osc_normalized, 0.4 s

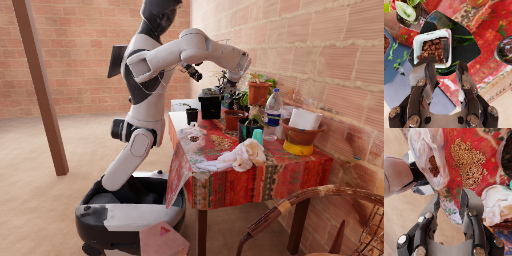R 419 -85 280, -21 42 -88, 91 -26 -34, 34. L 298 467 331, 68 -17 -72, -54 -77 -33, 31. Camera 224 -1278 549, 1 94 -34, 100 -1 0

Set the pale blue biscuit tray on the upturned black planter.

done
